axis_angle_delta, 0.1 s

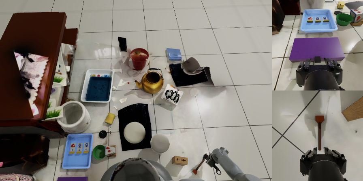R 194 -576 45, 0 0 -100, 73 68 0, 24. L -18 516 53, 65 -1 -76, -1 -100 0, 51. Camera 66 -1 1542, 48 -2 -88, -4 -100 0

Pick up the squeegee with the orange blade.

right position: 0.0 0.0 -0.3; rotation: -0.58 -0.04 0.82 0.1
left position: 0.1 0.1 0.0; rotation: 0.68 -0.52 0.52 0.1; gripper: 5.2
